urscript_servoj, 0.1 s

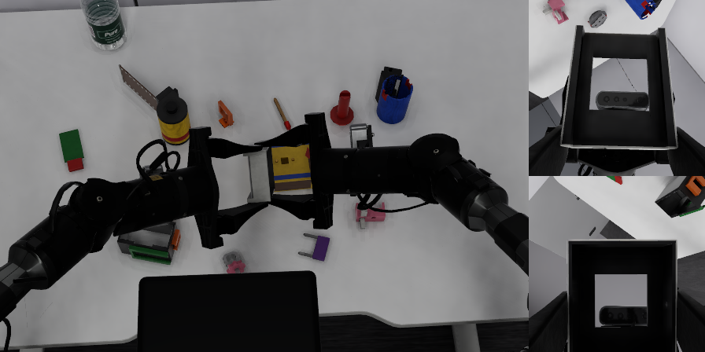R joints 26 85 -50 83 46 32, 268 -12 232, 25 87 -41, -80 -5 -59, 65. L joints -37 73 -47 -75 26 -52, 246 9 261, 38 -81 -44, 81 6 59, 65. Camera -193 17 1144, 45 -2 -89, -5 -100 0
servoj([0.4514, 1.4814, -0.8710, 1.4440, 0.8038, 0.5606]) # right
rq_move(88) # right
servoj([-0.6408, 1.2760, -0.8136, -1.3176, 0.4490, -0.9157]) # left
rq_move(88) # left

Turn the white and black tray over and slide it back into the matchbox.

servoj([0.4495, 1.4802, -0.8693, 1.4411, 0.8150, 0.5652]) # right
rq_move(118) # right
servoj([-0.6428, 1.2765, -0.8197, -1.2909, 0.4482, -0.9441]) # left
rq_move(50) # left
